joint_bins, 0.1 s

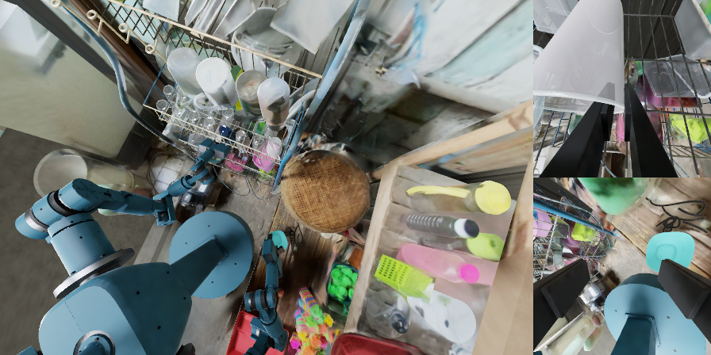R joints 126 -84 34 113 28 -98 -94, 406 -139 299, 32 34 -88, -23 -88 -42, 71. L joints -90 -100 107 -112 42 81 -43, 521 473 251, 59 40 -70, 56 -83 1, 9. Camera 495 24 1256, 9 12 -99, 80 -60 0

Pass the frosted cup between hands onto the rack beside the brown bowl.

128 128 128 128 128 128 128 255 131 128 125 134 129 116 126 0
